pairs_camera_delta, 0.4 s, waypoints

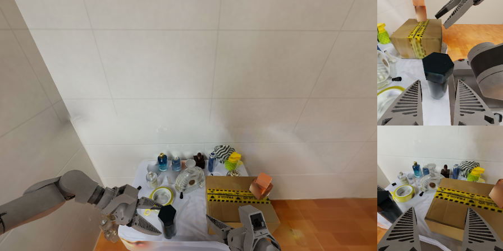R 130 321 551, -21 9 97, 97 -11 22, 119. L -114 369 595, 76 54 35, 0 54 -84, 82. Base. Camera 743, 0 -84 -55

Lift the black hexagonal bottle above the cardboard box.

R: position x=+0 y=+0 z=+0 rotation rx=+0.1 ry=+0.0 rz=+0.0 grip=+1 | L: position x=+27 y=+18 z=+12 rotation rx=+0.0 ry=+0.1 rz=+0.0 grip=+2 | base forward=+0 left=+0 turn_left=+0.0
